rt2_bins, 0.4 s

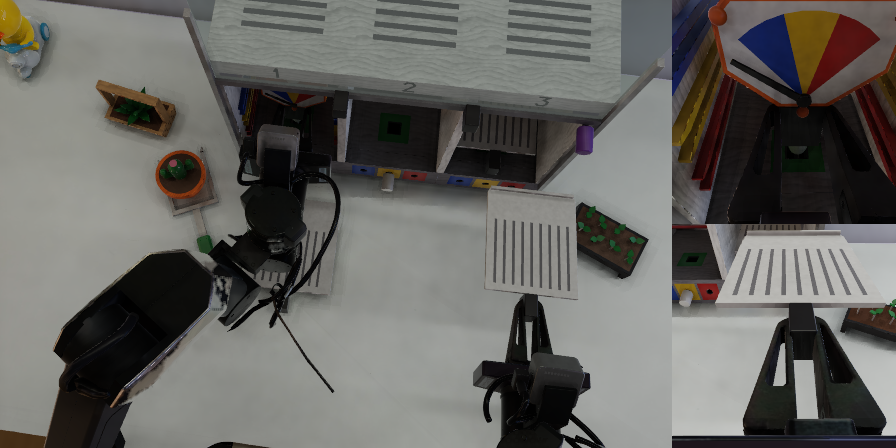R 269 -148 142, 98 5 -20, 5 -100 0, 14. L 477 149 97, 99 5 -11, 5 -100 -1, 26. Camera 147 42 855, 25 4 -97, 16 -99 0

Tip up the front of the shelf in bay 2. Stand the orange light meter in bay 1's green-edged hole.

0 128 128 128 128 128 128 255 128 129 113 127 123 129 254
